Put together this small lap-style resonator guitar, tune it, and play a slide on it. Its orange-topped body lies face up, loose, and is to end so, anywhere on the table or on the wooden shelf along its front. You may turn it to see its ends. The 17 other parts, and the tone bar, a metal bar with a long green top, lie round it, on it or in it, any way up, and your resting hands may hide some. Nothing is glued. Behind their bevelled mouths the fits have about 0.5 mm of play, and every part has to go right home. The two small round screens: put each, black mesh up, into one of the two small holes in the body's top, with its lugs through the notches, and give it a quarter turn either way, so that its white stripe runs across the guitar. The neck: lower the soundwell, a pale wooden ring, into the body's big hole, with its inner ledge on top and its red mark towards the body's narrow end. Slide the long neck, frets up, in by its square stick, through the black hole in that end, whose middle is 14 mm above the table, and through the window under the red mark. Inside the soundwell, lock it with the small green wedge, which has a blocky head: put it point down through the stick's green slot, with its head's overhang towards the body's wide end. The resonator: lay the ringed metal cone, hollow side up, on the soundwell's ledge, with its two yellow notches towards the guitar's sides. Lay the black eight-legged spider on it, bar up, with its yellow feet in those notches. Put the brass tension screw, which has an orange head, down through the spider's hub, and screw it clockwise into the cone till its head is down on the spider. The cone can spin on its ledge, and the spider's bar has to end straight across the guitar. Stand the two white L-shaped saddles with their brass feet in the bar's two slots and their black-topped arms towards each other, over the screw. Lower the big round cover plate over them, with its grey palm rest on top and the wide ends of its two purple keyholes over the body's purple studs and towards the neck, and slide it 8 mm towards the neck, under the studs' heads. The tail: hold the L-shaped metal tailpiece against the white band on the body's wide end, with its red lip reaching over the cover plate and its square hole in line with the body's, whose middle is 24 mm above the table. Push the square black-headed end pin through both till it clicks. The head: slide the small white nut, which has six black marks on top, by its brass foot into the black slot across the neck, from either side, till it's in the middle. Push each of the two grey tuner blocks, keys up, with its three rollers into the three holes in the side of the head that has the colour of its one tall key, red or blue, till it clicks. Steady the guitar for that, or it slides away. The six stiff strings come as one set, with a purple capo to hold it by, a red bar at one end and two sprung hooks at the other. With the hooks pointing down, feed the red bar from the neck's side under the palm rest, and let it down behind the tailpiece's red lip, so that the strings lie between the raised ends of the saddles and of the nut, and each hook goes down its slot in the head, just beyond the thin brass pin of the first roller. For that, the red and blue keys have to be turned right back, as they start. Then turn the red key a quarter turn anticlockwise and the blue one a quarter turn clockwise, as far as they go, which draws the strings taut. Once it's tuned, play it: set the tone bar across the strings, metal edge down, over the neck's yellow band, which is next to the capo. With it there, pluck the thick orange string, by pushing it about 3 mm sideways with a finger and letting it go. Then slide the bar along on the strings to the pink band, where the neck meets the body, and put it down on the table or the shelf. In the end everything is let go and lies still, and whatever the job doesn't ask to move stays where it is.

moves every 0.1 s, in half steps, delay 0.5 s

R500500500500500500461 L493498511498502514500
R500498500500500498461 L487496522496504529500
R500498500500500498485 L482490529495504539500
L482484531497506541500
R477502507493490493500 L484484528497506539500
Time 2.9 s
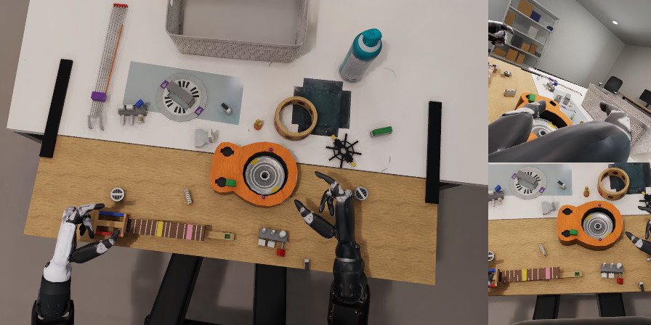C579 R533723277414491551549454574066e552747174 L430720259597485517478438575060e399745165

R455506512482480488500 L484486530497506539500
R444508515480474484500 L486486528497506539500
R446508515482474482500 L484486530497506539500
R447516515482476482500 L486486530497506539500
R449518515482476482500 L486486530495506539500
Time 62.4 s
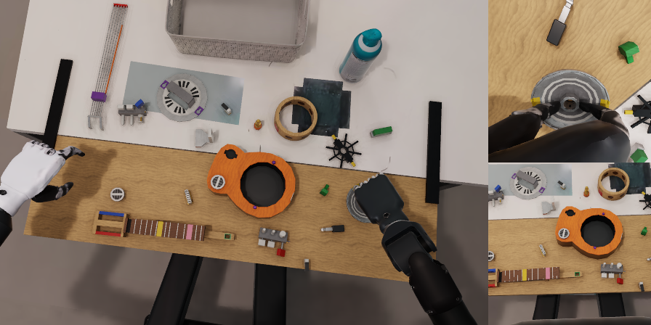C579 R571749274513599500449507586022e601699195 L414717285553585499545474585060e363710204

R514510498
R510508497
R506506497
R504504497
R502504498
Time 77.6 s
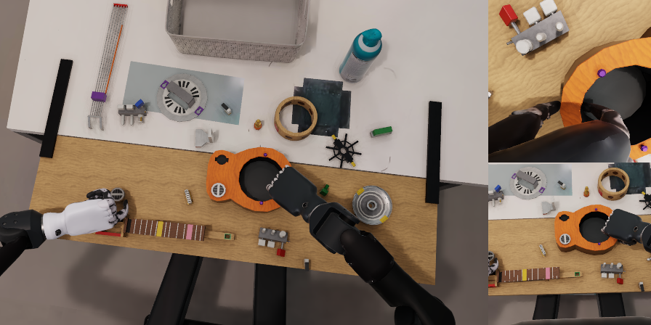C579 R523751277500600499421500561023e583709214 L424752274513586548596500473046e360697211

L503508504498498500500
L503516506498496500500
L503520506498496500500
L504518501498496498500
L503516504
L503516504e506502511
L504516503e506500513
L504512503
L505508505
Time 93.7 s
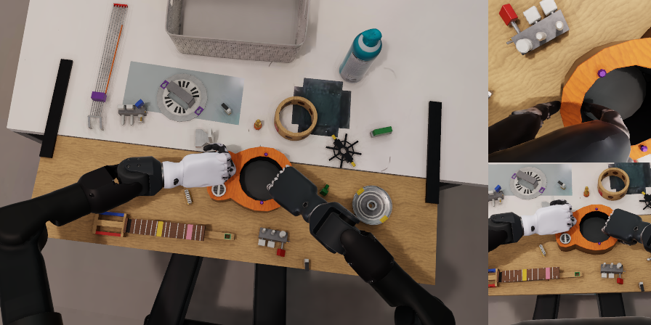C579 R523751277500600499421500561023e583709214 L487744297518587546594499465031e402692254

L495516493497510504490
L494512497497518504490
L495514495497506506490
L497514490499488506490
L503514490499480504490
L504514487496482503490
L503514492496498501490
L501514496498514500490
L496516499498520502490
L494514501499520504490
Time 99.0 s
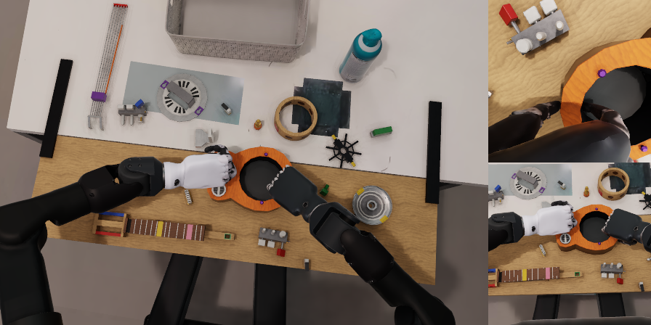C579 R523751277500600499421500561023e583709214 L487744296518587545593500464031e402691255

L500518502
L498516502
L498514500
L498512498
L498512498
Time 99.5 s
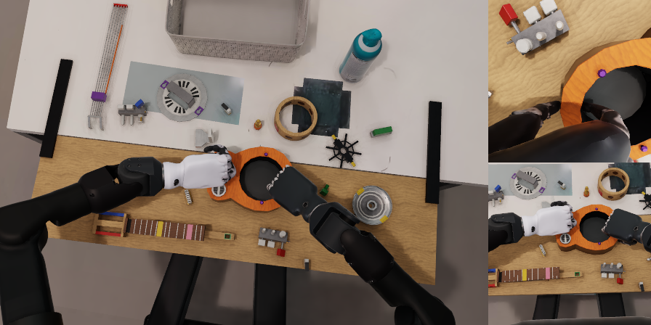C579 R523751277500600499421500561023e583709214 L487745296518588545593499464031e402692255

L498512498
L498512498
L498512498
L498512498
L494510501501508504490
L492506501501516504490
L494504501499502504490
L497504496500488502490
L503504494500482500490
L505504491498480500490
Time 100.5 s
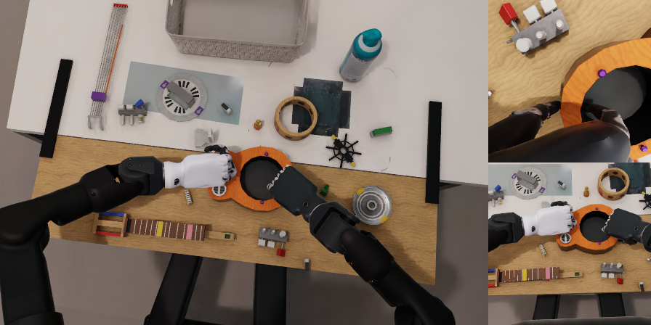C579 R523751277500600499421500561023e583709214 L487745297519587545593499463031e403693255

L505504495498496500490
L502504502498512500490
L499504506498518500490
L497506506500520502490
L495504505502504502490
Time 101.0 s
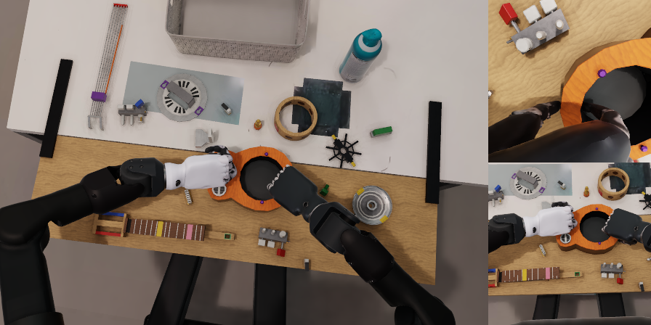C579 R523751277500600499421500561023e583709214 L487746296516587546594501466031e403693255

L492504501500488502490
L496506497500488502490
L499510494
L499510494
L497508496
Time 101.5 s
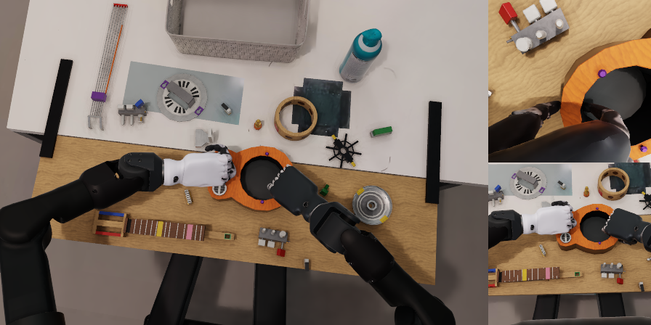C579 R523751277500600500421500562023e583709214 L487746297521588543591499459031e404692255

L496510497
L496508497
L496508497
L496508497
L498506498
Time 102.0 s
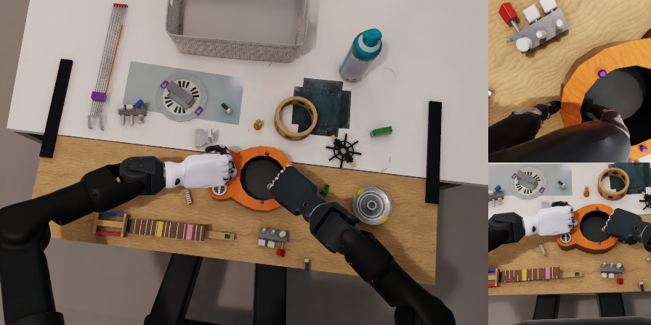C579 R523751277500600500421500562023e583709214 L487746297518587545593500463030e403693255

L498506498
L500502500
L503496504500500498490
L501490504
L503484504
L501480504
L502480502
L503482504
L503484504
L503486504
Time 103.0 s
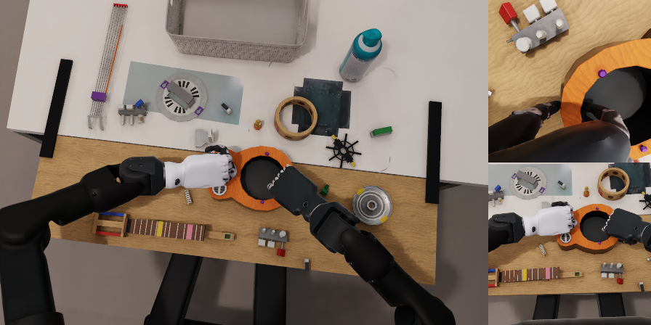C579 R523751277500600500421500562023e583709214 L487746297518587545593499463030e403693255

L503486504
L503486504
L503486504
L503488504
L503492504
L502494502
L502496502
L502496502
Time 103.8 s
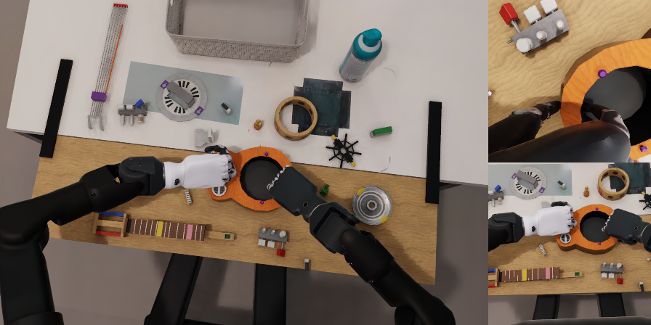C579 R523751277500600500421500561023e583709214 L487745296518588544593500463030e403692255

hold
hold
L500504498
L498504498
hold
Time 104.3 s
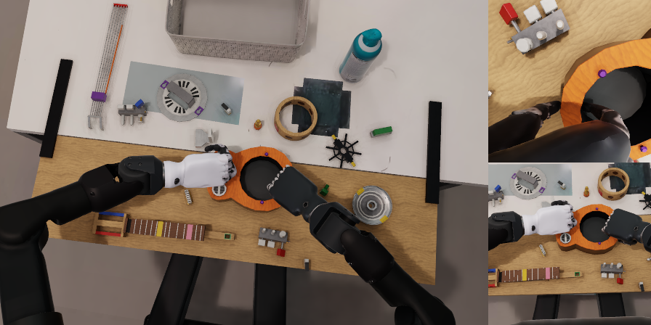C579 R523751277500600500421500561023e583709214 L487744297518588544593499463030e402691255

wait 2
L502502500502498502490
L504504501
L504506499
L502508498
L501510496
L499512496
L499514496498502502490
L497516494
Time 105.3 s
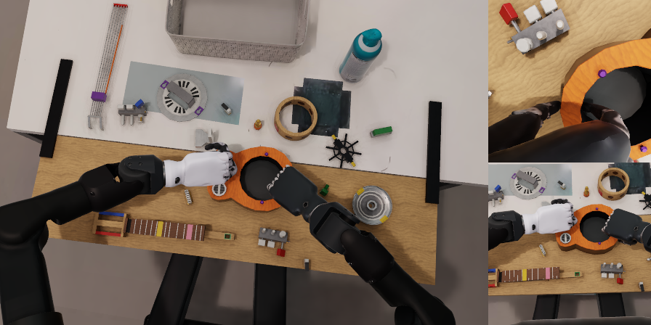C579 R523751277500600500421500561023e583709214 L488743297518587546593500464030e403691255

L496518497
L494522497
L493522495
L493520495
L493520495
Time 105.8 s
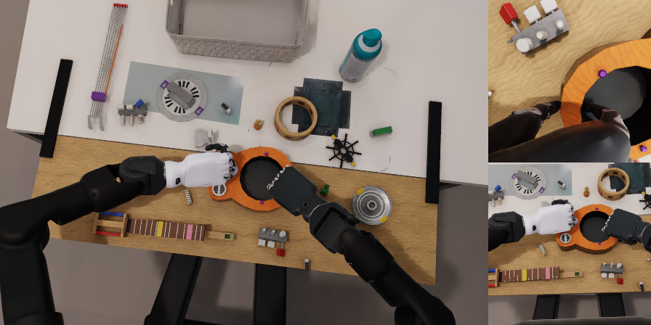C579 R523751277500600500421500561023e583709214 L488744297518587546593499465030e403692255

L493520495499500506490
L493520495
L493520495
L493520495
L493520495
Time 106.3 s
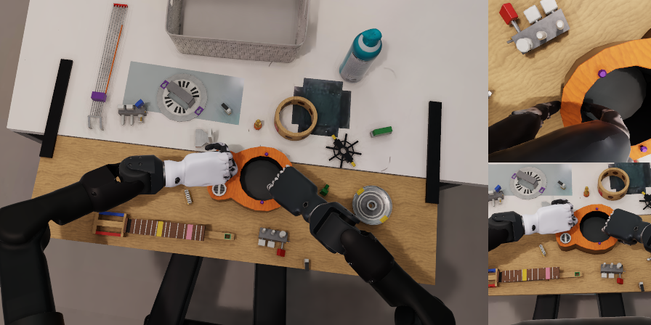C579 R523751277500600500421500561023e583709214 L488744298520587546593498464030e403692255

L491516495499508506490
L487514496499516506490
L489514493497504506490
L493514491497488506490
L498514488499482504490
L502514488499482504490
L503514492496498503490
L499514496496514503490
L494516501497520504490
L492514501499520506490
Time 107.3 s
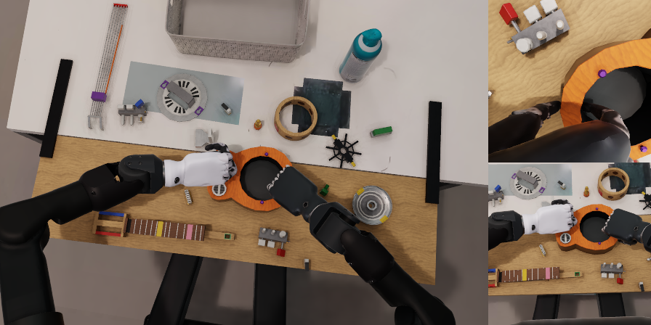C579 R523751277500600500421500561023e583709214 L488744297518587546593500464030e403692255

L492514497499504506490
L489514495499488506490
L493518491499490504490
L494524487
L494522489497500504490
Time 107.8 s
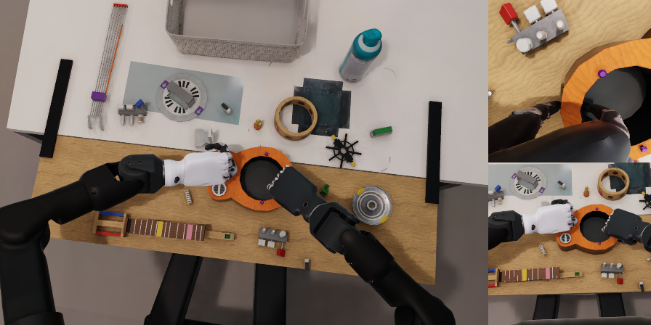C579 R523751277500600500421500561023e583709214 L488744298520587545592498461030e403692255

L494522489495500505490
L493522491495500507490
L493522491497502506490
L491522491497502506490
L492522489497502506490
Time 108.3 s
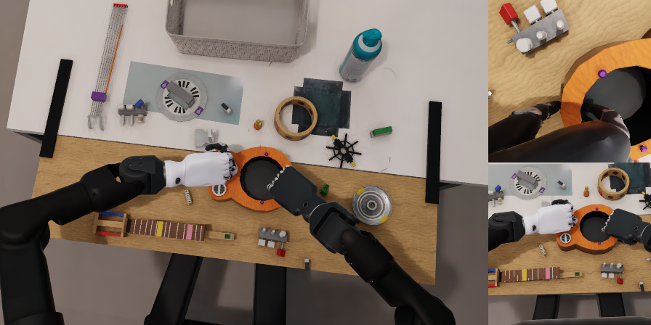C579 R523751277500600500421500561023e583709214 L488744298519586547593499464030e403692255

L493520491497500506490
L493520491497500506490
L493520491497502504490
L495506495
L498494498498502502490
L497496496
L500500498
L500498500
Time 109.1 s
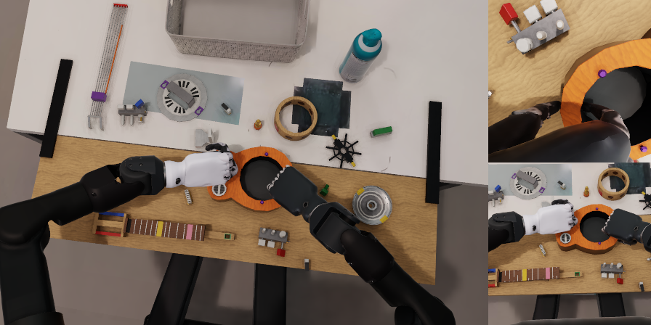C579 R523751277500600500421500561023e583709214 L488744298518587547593499464030e403692255

L500492500
L500494500
L500496500
hold
hold
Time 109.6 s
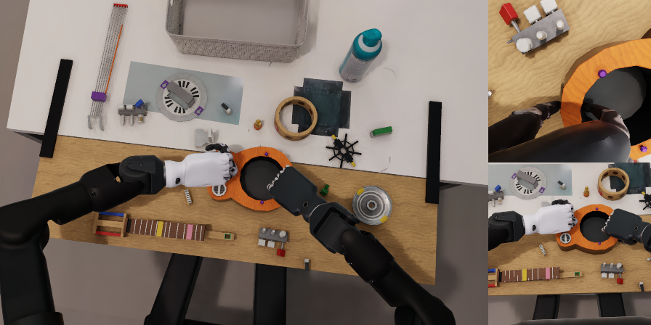C579 R523751277500600500421500561023e583709214 L488744297518587546593500464030e403692255

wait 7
L498498500
L496500501502498498490
L496504501
L498506500
L498510498
L498510500500500500490
L498512498
L496516499498500502490
L498518498
